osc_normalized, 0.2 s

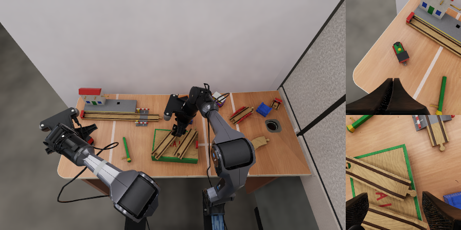R 274 -11 133, -4 37 -93, 95 -27 -15, 68. L 187 356 219, 39 26 -88, 54 -84 0, 1. Camera -130 13 921, 50 -1 -86, -2 -100 0

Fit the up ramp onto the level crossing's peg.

[-0.064, 0.065, 0.015, -0.022, -0.119, 0.380, -0.35, 0.000, 0.000, 0.000, 0.000, 0.000, 0.000, 0.97]
